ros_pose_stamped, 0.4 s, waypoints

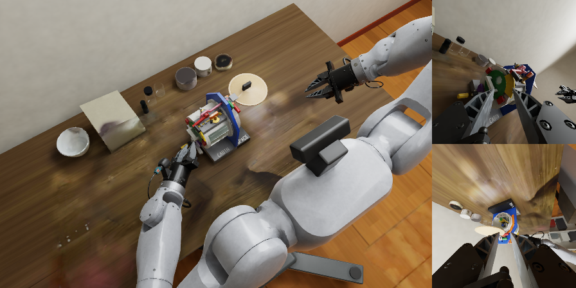R 283 -284 256, 37 66 -65, -87 49 0, 19. L 366 114 179, 64 -74 -21, -42 -56 71, 33. Camera -34 286 1134, 35 -23 -91, -56 -83 0
right_pose: {position: {x: 0.2832, y: -0.2836, z: 0.2564}, orientation: {x: -0.459, y: 0.785, z: 0.209, w: 0.359}}
right_gripper: {position: 0.0190}
left_pose: {position: {x: 0.3656, y: 0.1144, z: 0.1788}, orientation: {x: 0.777, y: -0.017, z: 0.420, w: 0.468}}
left_gripper: {position: 0.0331}

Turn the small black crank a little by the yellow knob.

right_pose: {position: {x: 0.2834, y: -0.2836, z: 0.2566}, orientation: {x: -0.458, y: 0.786, z: 0.209, w: 0.359}}
right_gripper: {position: 0.0187}
left_pose: {position: {x: 0.4069, y: 0.1410, z: 0.1291}, orientation: {x: 0.737, y: -0.355, z: 0.410, w: 0.402}}
left_gripper: {position: 0.0345}
